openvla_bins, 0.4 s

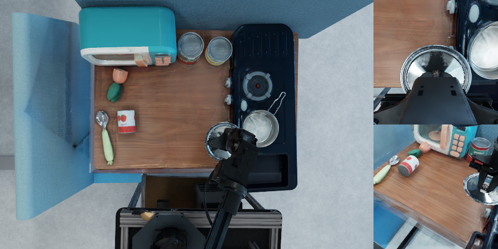R 94 41 622, -6 -4 100, 100 0 7, 12. Camera 743, 6 4 -100

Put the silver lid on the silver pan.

164 116 129 131 130 128 0
